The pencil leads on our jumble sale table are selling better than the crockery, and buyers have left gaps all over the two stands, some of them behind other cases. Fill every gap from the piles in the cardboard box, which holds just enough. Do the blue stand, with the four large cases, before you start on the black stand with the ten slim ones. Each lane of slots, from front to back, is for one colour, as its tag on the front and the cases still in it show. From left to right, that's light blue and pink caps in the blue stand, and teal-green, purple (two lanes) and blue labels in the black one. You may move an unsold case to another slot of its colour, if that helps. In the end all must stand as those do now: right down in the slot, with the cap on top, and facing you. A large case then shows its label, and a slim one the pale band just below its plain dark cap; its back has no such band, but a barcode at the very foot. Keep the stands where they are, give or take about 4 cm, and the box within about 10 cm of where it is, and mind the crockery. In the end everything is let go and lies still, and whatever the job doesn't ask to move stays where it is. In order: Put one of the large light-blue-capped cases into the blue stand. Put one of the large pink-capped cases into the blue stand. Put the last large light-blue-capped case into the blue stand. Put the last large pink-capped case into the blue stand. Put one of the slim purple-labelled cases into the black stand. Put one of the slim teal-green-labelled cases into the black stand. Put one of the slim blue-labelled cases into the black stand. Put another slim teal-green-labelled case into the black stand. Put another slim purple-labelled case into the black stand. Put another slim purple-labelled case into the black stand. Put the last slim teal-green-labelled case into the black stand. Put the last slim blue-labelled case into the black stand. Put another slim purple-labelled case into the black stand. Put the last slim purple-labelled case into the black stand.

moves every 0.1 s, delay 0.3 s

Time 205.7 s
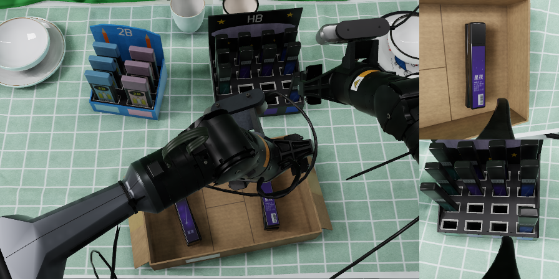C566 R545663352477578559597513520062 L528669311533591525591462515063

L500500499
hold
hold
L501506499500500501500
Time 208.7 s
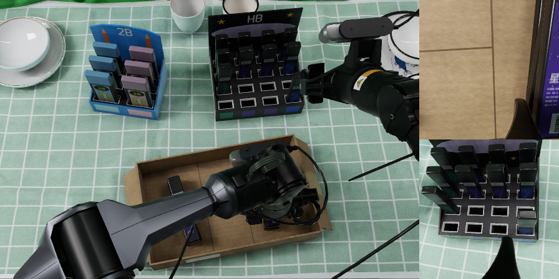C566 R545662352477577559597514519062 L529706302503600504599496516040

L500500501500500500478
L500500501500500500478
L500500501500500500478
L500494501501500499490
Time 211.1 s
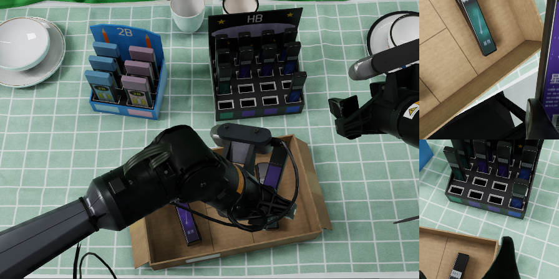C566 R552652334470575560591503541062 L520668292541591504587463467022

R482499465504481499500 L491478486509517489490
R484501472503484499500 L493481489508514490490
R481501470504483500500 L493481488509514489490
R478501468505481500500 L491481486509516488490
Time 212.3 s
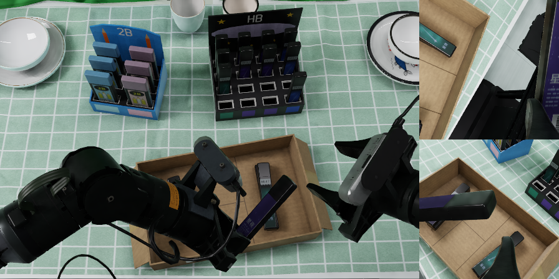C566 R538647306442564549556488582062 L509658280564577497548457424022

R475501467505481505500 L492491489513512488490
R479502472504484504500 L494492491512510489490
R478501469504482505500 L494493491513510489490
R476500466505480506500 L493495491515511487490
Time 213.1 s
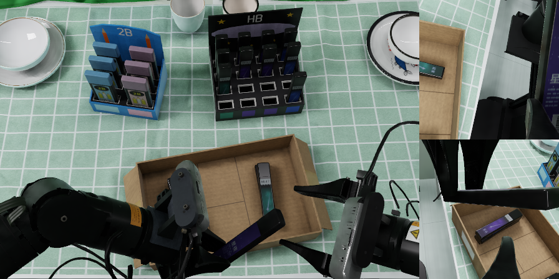C566 R525647288421552534526479594062 L503658275576564496520470407022

R484499470503484507500 L493500495516507489490
R485500468502484508500 L492502496517506489490
R488500473501487506500 L493501497514505491490
R491500479501490505500 L492504498516504491490
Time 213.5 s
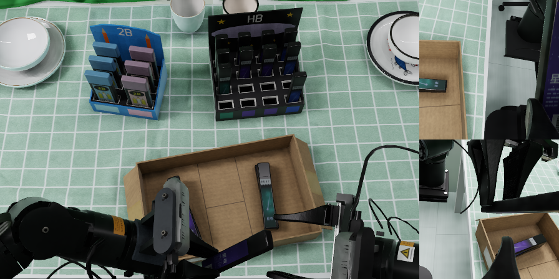C566 R519647279413545523512474596062 L500661273582558497508483402022

R493500483500492504500 L491506499517504491490
R494501486499494503500 L492505499516503492490
R496500490499495502500 L494504500514502493490
R498500494499497501500 L494503500511501494490
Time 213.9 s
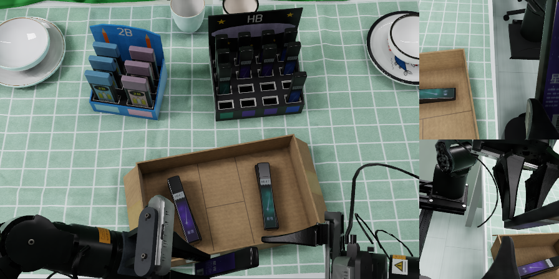C566 R516646272409538514503472596062 L497665272586551501502498400022

R498500497 L495503501510501495490
R498501497 L495502500509501496490
R499501497 L496500500509500496490
R499501498 L498498500506500497490
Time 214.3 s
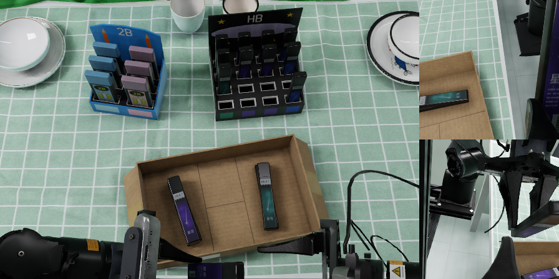C566 R516646270408537511499471596062 L494669273588547505499512401022

R499501498 L498498501505500497490
L497499501505500497490
R499502499 L497500500505500497490
L499498499504500497490
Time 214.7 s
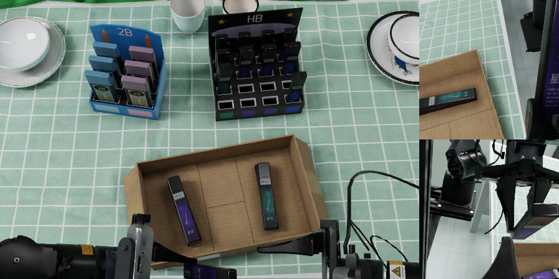C566 R515646270407536510499471596062 L493671273589545508499520402022

L500495500503500497490
L501494500502500497490
L501494499
L501494499
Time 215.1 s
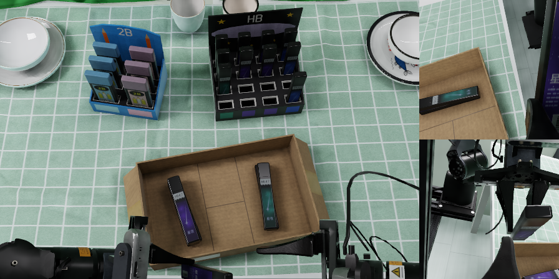C566 R515646269407536510499471596062 L492673273589544510499524403022

L500495499
L500497499
L500498499
hold
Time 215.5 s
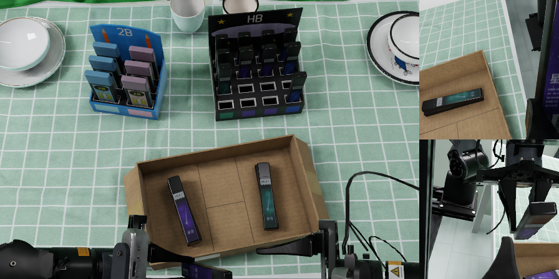C566 R515646269407536510499472596062 L492672274590543511500525403022

L500499498
L500500498
hold
hold
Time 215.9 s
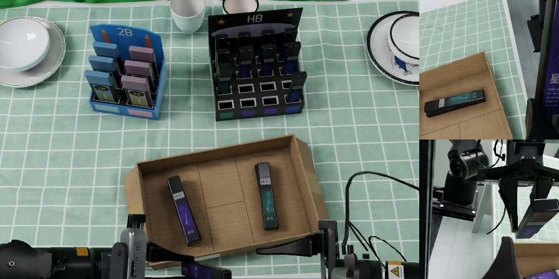C566 R515646269407536509499472596062 L492671274590542511500526403022

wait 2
R497500500
R494500500
R485500502500500501477
R477501505500502501477
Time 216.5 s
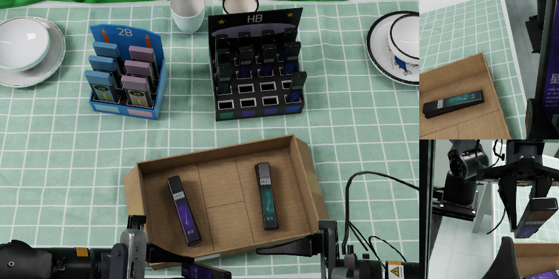C566 R515646269407536509498472596062 L492671274590542511500525403022

R475501507500502501488
R476500508500503501500
R482499508501503501500
R486497507501503502500
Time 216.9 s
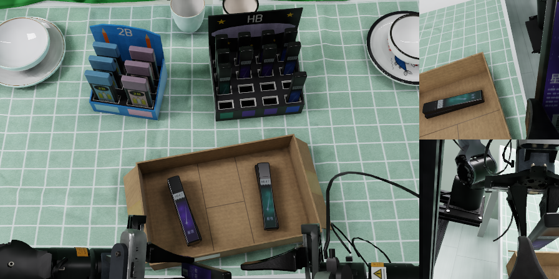C566 R510647268407536506495472596040 L492671274590542511500525403022

R492495505501502502500
R496494504
R498494503
R499494503
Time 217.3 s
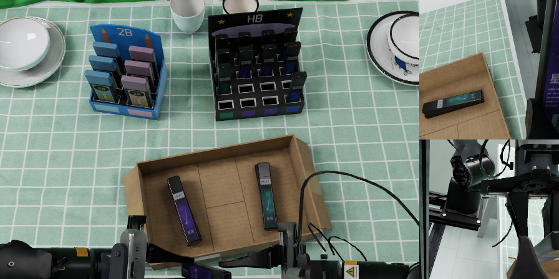C566 R504649269407536507497474596040 L492671274590542511500525403022

R499494503
R499494503
R500495503502501501460
R500497502501501501460
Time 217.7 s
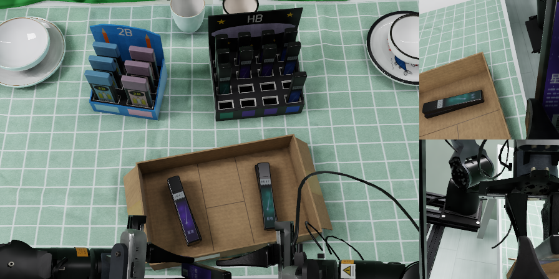C566 R503649269407536507497474596040 L492671274590542511500525403022

R500499501501500500475
R500499501501501500478
R500499501500501500478
R500499501500501500478
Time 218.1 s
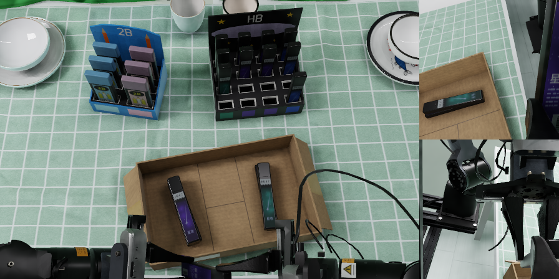C566 R503648270407535508497473596022 L492671274590542511500525403022

hold
hold
L501500500499500500518
L500500500499500500518
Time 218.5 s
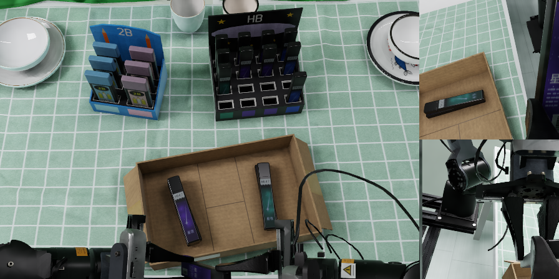C566 R503648270407535508498472596022 L492671274590542511500526403022

L500500500499500500514
hold
R501501498
R500501498
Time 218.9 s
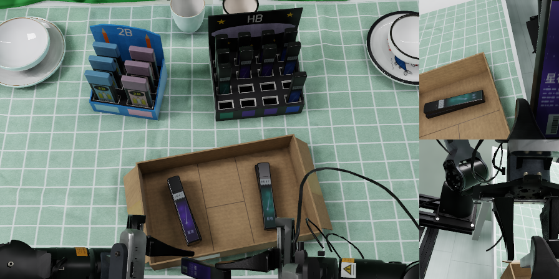C566 R503647270407535509499473596022 L492671274590542511500526403038

R500501498 L496497500
R500501498 L491495500
R499501502499500498490 L480491501499498502500
R497501505497501497490 L472488502498498504500
R493501515492504494490 L473491507493494508500
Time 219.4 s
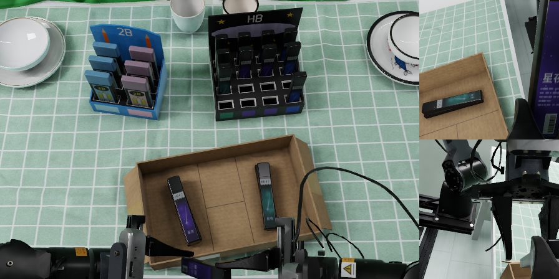C566 R503647270407535509499473596022 L491671274590542511500524403038

R489503524488507491490 L477496510489490512500
R489506534485510488490 L481500514487486513500
R489508540484513487490 L482501518486484513500
R492510544484515487490 L483502520487483512500
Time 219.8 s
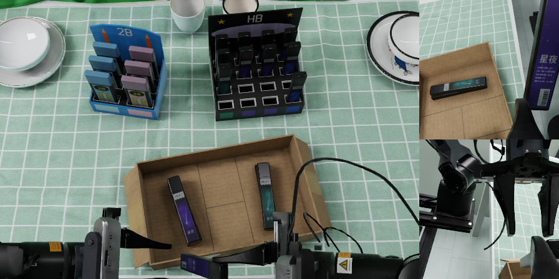C566 R502647273408539510500476597022 L484667275588546513505519402038

R494511546485517487490 L483503521487482512500
R497510533489513491490 L488503515491487508500
R499509533490513492490 L488503515491486508500
R500510537491515491490 L488503516491485508500
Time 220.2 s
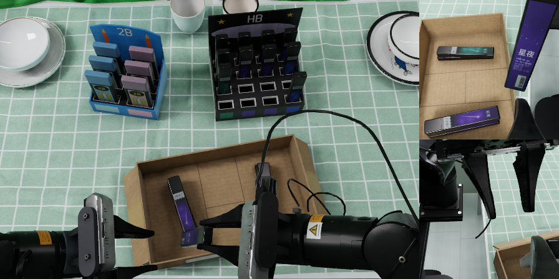C566 R497649285417553514511491599022 L478666279579559519519506402038

R500509532492513493490 L489502515492487507500
R502509535492515493490 L489502515492487506500
R504510538492516492490 L489502516492486507500
R504508534493514494490 L490502514493487506500
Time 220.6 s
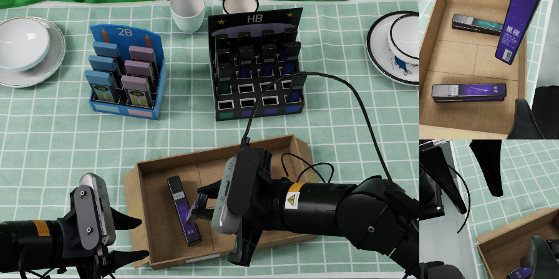C566 R496651296425563520525500597022 L474667283570568523535497406038

R506509537494516494490 L490502515493486506505
R506509540494517494490 L490502515493485506505
R506508535495516495490 L492501514494486505500
R508508537496517495490 L491501515494485505500
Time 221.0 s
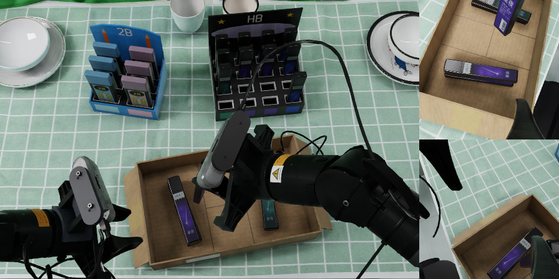C566 R497654307434570526540505591022 L471667286562574526548490413039

R510509540496518495490 L491501517494484505500
R509507535496516496490 L493501515496486505500
R511507538497517496490 L493501516496485505505
R512507540497519496490 L494501518496483505505
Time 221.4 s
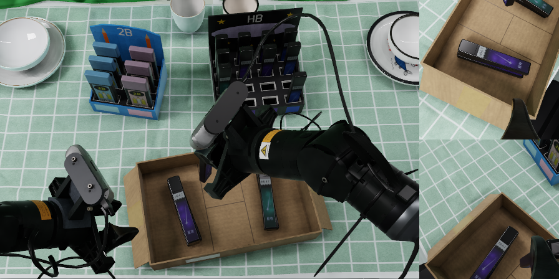C566 R498656318443575533556506583022 L469667289554580528562486423043

R511506535498516497490 L495500517497485503500
R514507537499518497490 L496500518497484503500
R515506540500519497490 L497500519498483503500
R514505535500517497490 L498499518499485503500
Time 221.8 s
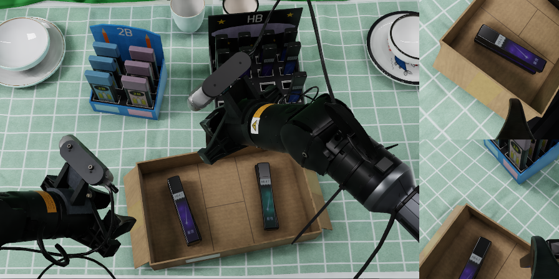C566 R500658330453579540571506571022 L467668292544585530575483436047

R516505537500518498490 L499500519499483503506
R517504539501519498490 L501501520499482502506
R515504534501517499490 L501500518500484502500
R518503536502518499490 L504500519501483501500
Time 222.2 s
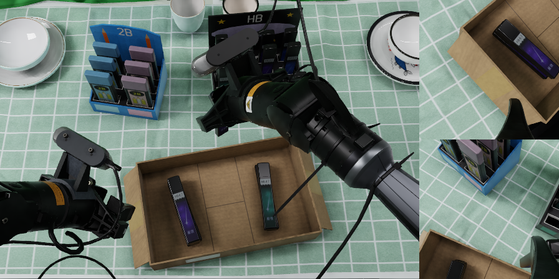C566 R504660341464580547583504556022 L466669296535588531586483452049

R520503538503519499490 L506500519501482501500
R517502533503517499490 L506500518501484501500
R519503534503518500490 L509501518502483501508
R520503534504518500490 L512502517502483500508
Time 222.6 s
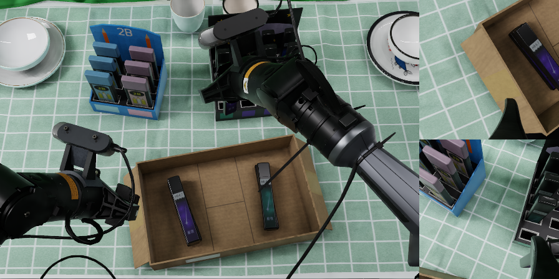C566 R508661352475580554592502540022 L467671299526591532594484470053

R519503531504516500490 L512501516503485499505
R515510523503512500490 L513501515504487499500
R511515515502508500490 L514500513504490499500
R508517511502505500490 L514500511504491499500
